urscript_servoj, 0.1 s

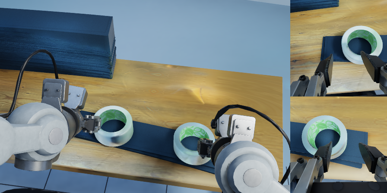R joints -2 59 -27 108 123 -36 87, 591 -56 91, 63 7 -78, 9 -100 -1, 49. L joints 98 51 -51 -113 -151 4 -31, 583 258 116, 63 3 -77, 5 -100 0, 47. Camera 104 17 806, 64 13 -76, 20 -98 0
servoj([-0.0323, 1.0279, -0.4702, 1.8786, 2.1437, -0.6242, 1.5148]) # right
rq_move(132) # right
servoj([1.7143, 0.8878, -0.8964, -1.9671, -2.6370, 0.0674, -0.5426]) # left
rq_move(137) # left

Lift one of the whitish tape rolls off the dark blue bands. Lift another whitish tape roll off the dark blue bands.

servoj([0.0173, 1.0439, -0.5117, 1.8375, 2.1828, -0.6150, 1.5291]) # right
rq_move(138) # right
servoj([1.8141, 0.8931, -0.9613, -1.9373, -2.6451, 0.0399, -0.6021]) # left
rq_move(138) # left
